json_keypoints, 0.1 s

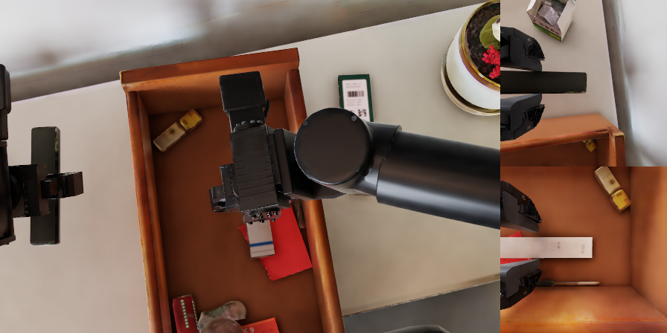R 359 -6 48, 10 0 -100, -8 -100 0, 42. L 411 250 164, 28 -5 -96, -16 -99 0, 34. Camera 165 44 976, 25 -6 -97, -23 -97 0
{"right": {"points": [347.2, -5.8, 167.1, 361.5, 24.5, 47.8, 356.5, -37.0, 47.5]}, "left": {"points": [378.4, 255.9, 279.6, 407.0, 223.2, 164.5, 415.8, 276.8, 164.2]}}

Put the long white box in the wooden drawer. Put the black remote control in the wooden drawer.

{"right": {"points": [346.6, -5.7, 194.9, 361.2, 24.6, 75.5, 356.0, -38.0, 75.5]}, "left": {"points": [373.6, 233.6, 280.3, 403.5, 206.8, 165.3, 410.1, 248.9, 165.1]}}
